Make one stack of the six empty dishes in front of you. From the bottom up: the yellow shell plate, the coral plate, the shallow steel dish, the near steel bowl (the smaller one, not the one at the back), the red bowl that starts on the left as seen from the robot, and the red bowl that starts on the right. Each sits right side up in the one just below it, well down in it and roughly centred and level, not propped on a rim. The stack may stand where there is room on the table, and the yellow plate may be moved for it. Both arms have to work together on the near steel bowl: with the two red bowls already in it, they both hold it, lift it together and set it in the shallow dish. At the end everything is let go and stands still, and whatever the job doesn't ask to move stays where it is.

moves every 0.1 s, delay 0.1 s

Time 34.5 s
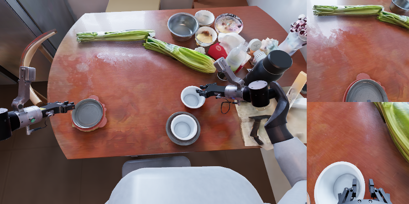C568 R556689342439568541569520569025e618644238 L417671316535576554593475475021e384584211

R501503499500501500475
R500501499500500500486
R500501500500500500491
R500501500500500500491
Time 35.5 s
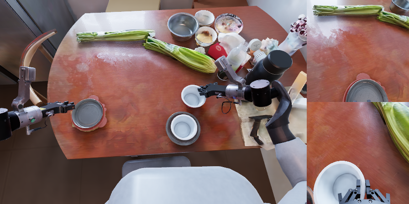C568 R556684341439568541570521569010e619644236 L417671316535576554593475475021e384584211

R489466466
R489473467
R492480475e509492485
R497490487e508492493
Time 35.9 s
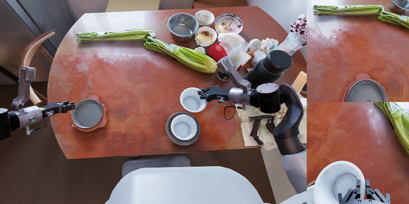C568 R552671330439567541570521569010e621643230 L417671316535576554593475475021e384584211

R501499495
hold
hold
hold
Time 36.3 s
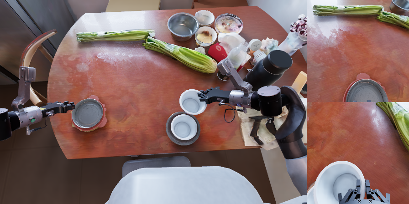C568 R551670327439568541569521569010e622641228 L417671316535576554593475475021e384584211

R499500495
R496500489500499500491
R496500490
R496500490499498500491e509490497
R494499488500497500491e511487497
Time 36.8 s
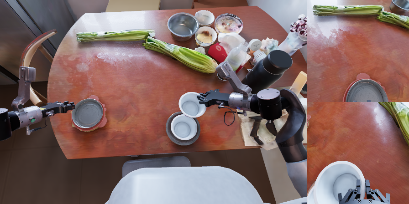C568 R550670324439568541569521570010e623640226 L417671316535576554593475475021e384584211

R495501486500497499491
R494501485499497500491
R494500486
R496500491e508489497
